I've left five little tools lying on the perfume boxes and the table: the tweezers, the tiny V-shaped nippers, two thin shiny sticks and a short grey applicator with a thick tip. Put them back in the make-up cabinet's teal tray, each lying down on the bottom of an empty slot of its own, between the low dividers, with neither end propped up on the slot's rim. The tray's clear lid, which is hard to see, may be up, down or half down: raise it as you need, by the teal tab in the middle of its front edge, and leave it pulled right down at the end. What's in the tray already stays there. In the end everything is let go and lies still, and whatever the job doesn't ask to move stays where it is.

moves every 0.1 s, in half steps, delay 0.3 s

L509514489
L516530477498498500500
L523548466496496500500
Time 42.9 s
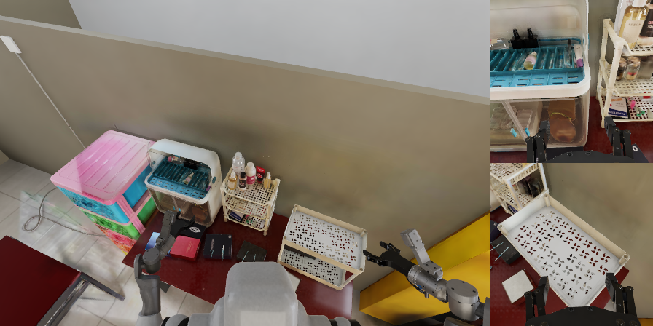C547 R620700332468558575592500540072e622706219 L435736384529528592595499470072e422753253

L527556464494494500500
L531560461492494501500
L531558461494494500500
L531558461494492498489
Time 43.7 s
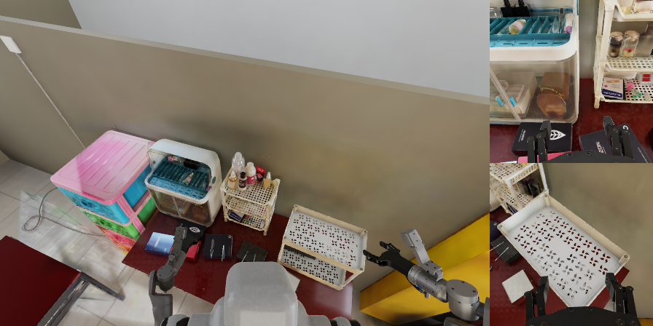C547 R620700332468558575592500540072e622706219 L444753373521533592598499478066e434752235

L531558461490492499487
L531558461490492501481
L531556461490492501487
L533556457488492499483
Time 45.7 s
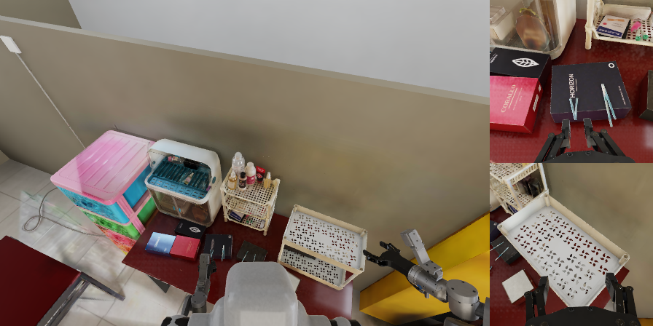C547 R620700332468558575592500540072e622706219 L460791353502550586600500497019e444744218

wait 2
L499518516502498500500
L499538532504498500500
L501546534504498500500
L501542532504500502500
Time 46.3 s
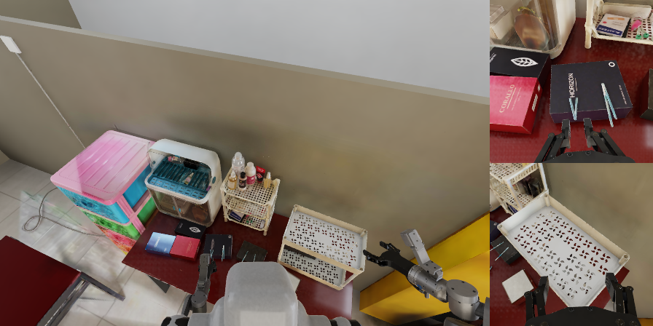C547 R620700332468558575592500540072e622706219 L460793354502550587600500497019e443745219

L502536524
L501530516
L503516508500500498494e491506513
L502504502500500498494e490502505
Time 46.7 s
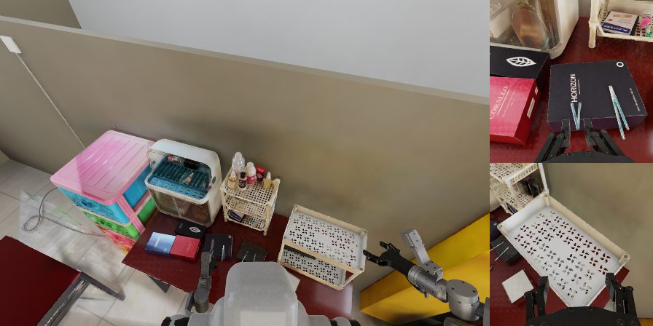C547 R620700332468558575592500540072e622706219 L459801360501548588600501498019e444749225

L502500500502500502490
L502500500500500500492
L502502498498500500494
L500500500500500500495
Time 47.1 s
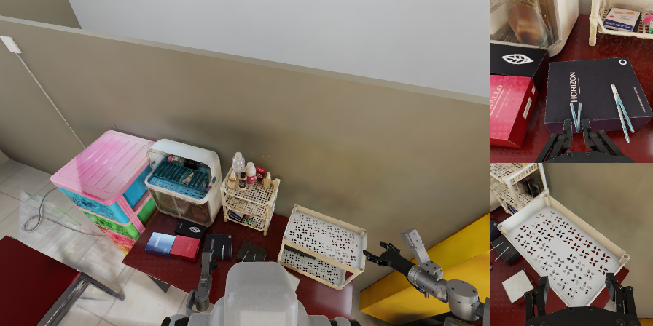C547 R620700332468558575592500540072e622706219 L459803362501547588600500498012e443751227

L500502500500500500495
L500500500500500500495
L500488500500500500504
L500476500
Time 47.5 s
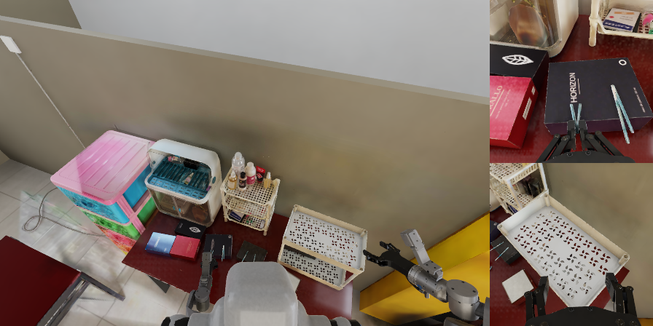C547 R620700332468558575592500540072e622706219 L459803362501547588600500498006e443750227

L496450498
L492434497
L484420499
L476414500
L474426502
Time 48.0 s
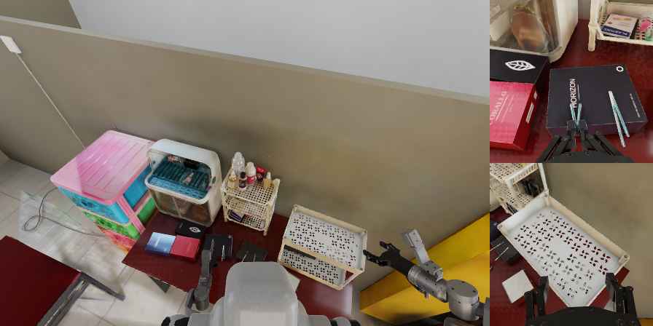C547 R620700332468558575592500540072e622706219 L459797362501547588600500498006e443750226

L476442504
L486470501
L494488500
hold
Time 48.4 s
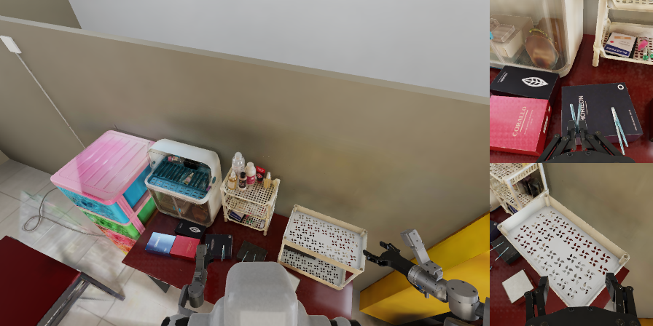C547 R620700332468558575592500540072e622706219 L455782362501547588600500499006e441748225

hold
L491486509
L481470518500502500500
L465444539502504500500
L454430552500506502500
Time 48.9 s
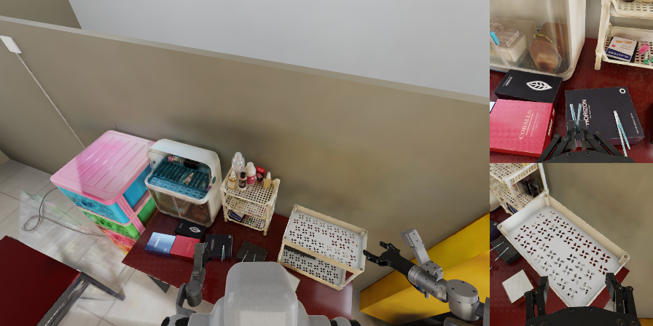C547 R620700332468558575592500540072e622706219 L454780362501547588600500499006e440749226

L445414562502506504500
L443410565502506502500
L439408567502506502500
L437410569502506502500
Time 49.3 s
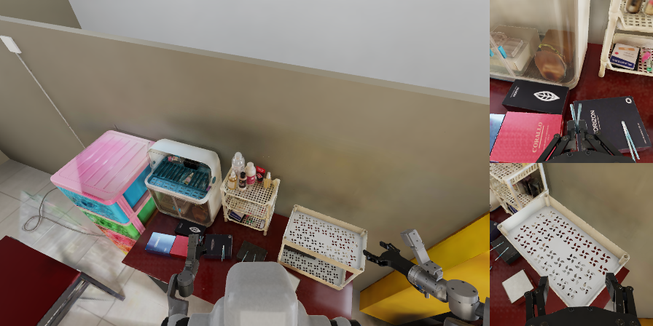C547 R620700332468558575592500540072e622706219 L447771369505550587600500494006e435752234

L439416567502506502500
L441422567502506502500e429474592
L451436560e430464578
L452446554500502504500
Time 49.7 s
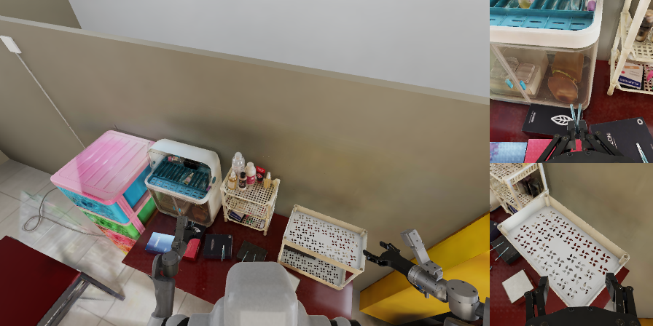C547 R620700332468558575592500540072e622706219 L437754381510550586599500488006e425755254

L460458551498506502500
L462460553498506502500
L464466553498504502500
L466470555498504500500e447440544
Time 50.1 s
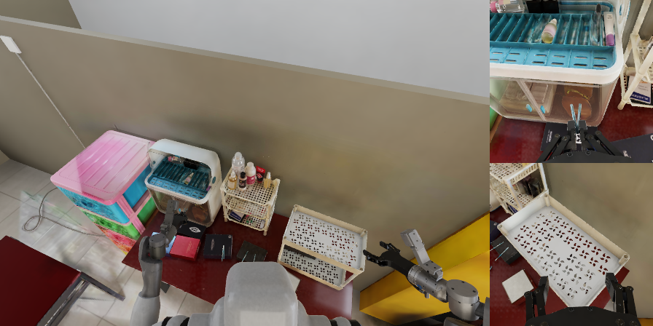C547 R620700332468558575592500540072e622706219 L428742392514551585599500484006e413748269

L466474557498506500500e447432540
L459480559496504504500
L467484561496504502500
L469486563498504502500
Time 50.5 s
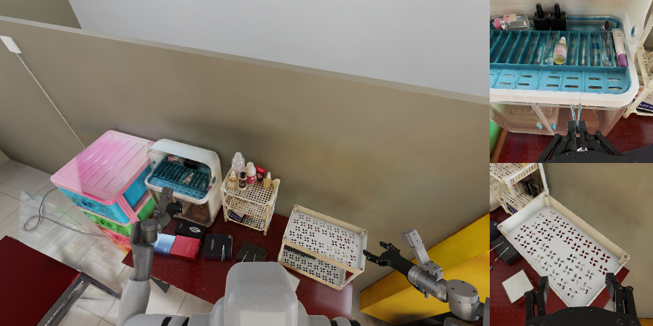C547 R620700332468558575592500540072e622706219 L422736403518552584598500480005e404738279

L469490565498504500500e480438548
L469494565496504500500e486440551
L467498565494504502500
L475500566496504502500
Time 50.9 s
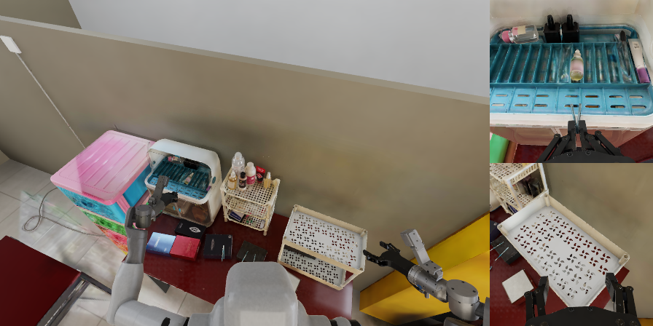C547 R620700332468558575592500540072e622706219 L415733415520554582597500476005e399727289

L479504568498504500500
L481508566496504500504
L487504539498502500504
L493504535500502500500
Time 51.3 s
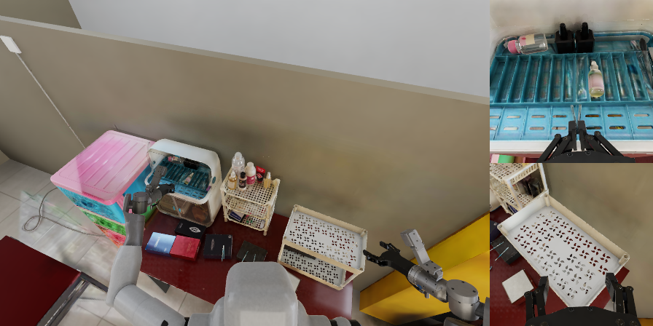C547 R620700332468558575592500540072e622706219 L410734428523557579596501472002e399718300

L500500500
L500500500
L494500504
L498504506
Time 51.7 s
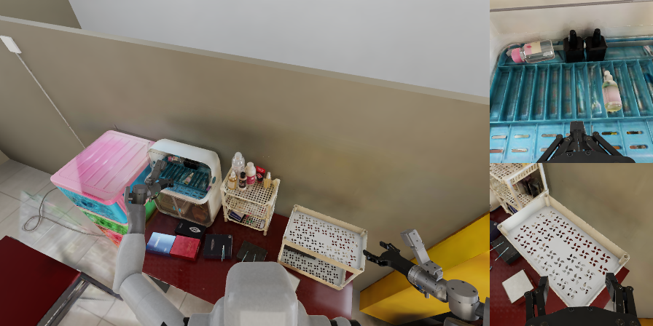C547 R620700332468558575592500540072e622706219 L408735436524558578595500470000e402714308

L502500502
hold
hold
L503500488500500500514
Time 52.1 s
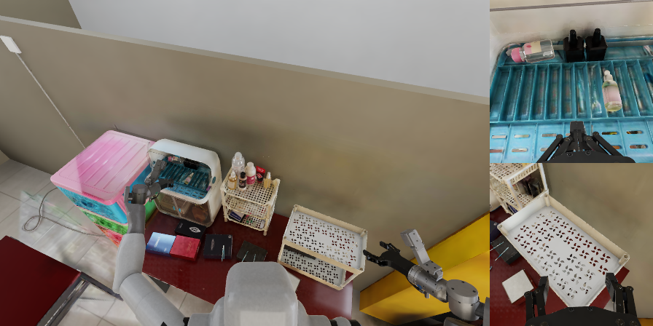C547 R620700332468558575592500540072e622706219 L407735436524558578595500470000e402714307

L506498473500500500509
L503500468500498502513
L504502474498498502507
L504502478498500500505
L501500488
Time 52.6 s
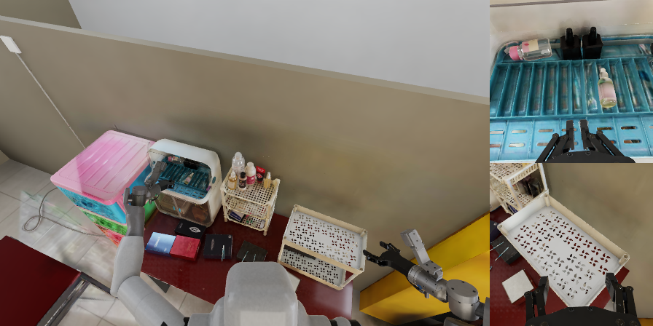C547 R620700332468558575592500540072e622706219 L408735433524558578596500471010e400715305

L499500490500500500509
L501500488500500500509
L501500486500500500506
L501502484
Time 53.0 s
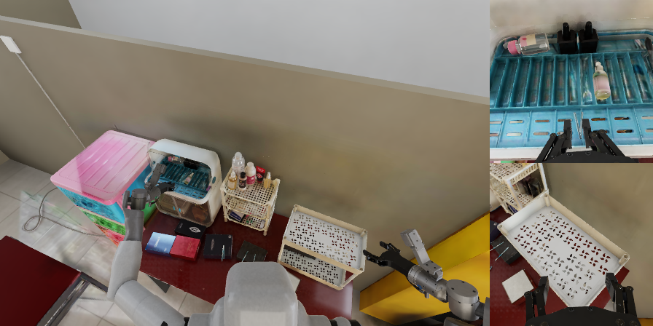C547 R620700332468558575592500540072e622706219 L409735429524558578596500471016e399716301

L501502486
L499502492
Le494492496
Le496490498
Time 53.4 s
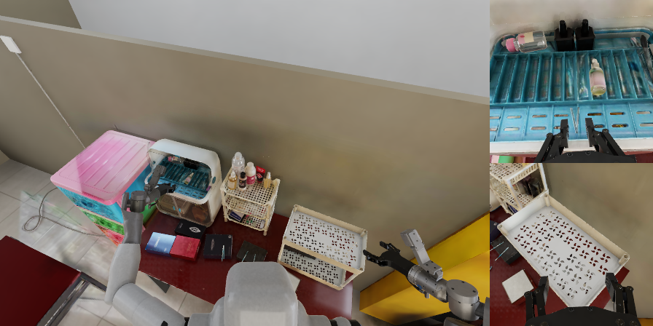C547 R620700332468558575592500540072e622706219 L409734427524558578596500471023e397716299

hold
hold
hold
hold
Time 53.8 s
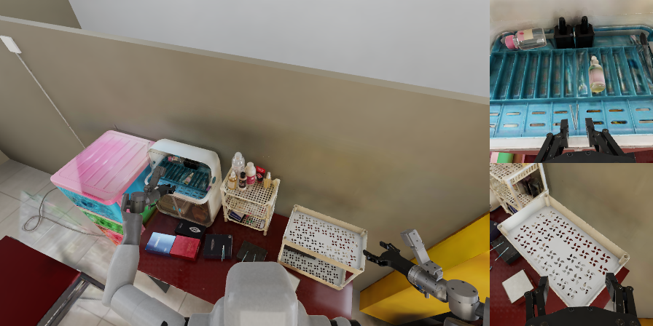C547 R620700332468558575592500540072e622706219 L409735426524558578596500471023e397716298

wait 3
L505516516498500502500
L510534531
L515542533
L510540527
L505530518
L505522510
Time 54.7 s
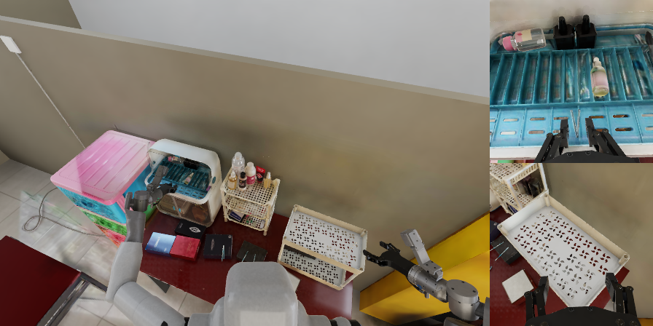C547 R620700332468558575592500540072e622706219 L410739430523559578596501471023e399716301

L502516504
L500514500
L498510498498500500495
L498510498498500500495
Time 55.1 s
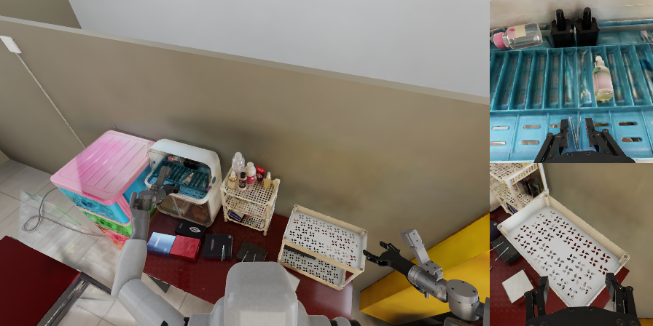C547 R620700332468558575592500540072e622706219 L411744433523559578596501471023e401718304

L500506498498500500495
L500504500500500500495
L500504500500500500495
L500504500500500498495
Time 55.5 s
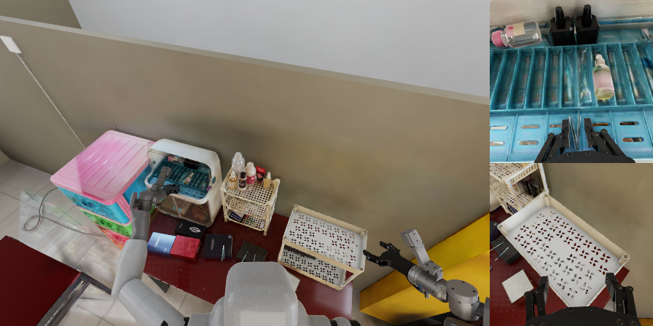C547 R620700332468558575592500540072e622706219 L411745433523559577596501471019e401718304

L500504498498500498495
L500504498498500500495
L500504498498500500495
L500504500500500500495
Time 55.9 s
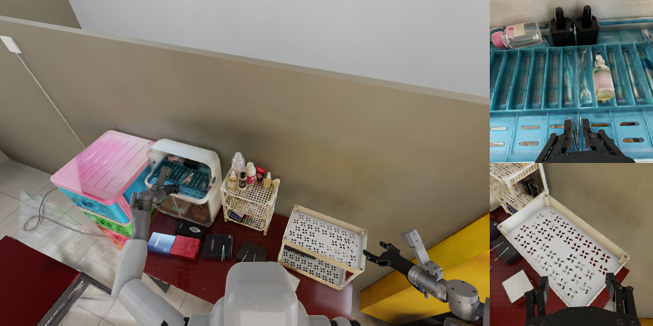C547 R620700332468558575592500540072e622706219 L411744433523559578596501470013e401718304

L500504500500500500495
L500504500500500500495
L500504498
L500506498
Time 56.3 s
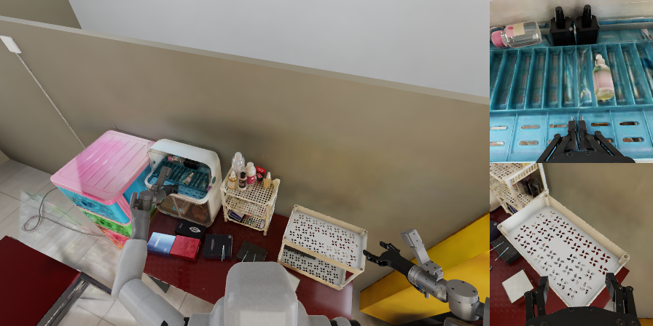C547 R620700332468558575592500540072e622706219 L411745433523559577596501470003e401718304

L500504498
L500496500498500498508
L500490500
L498478500
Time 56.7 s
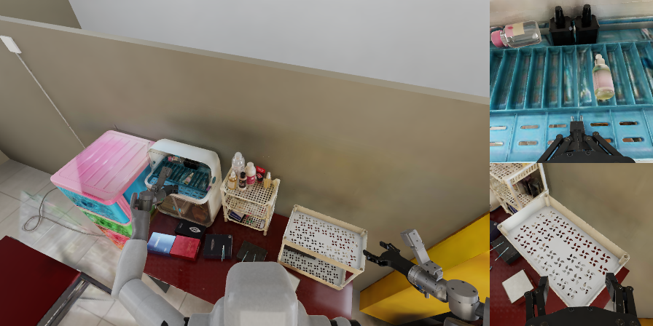C547 R620700332468558575592500540072e622706219 L411745433523559577596501470000e401718304

L498476500
L498472504
L498472506
L498484504
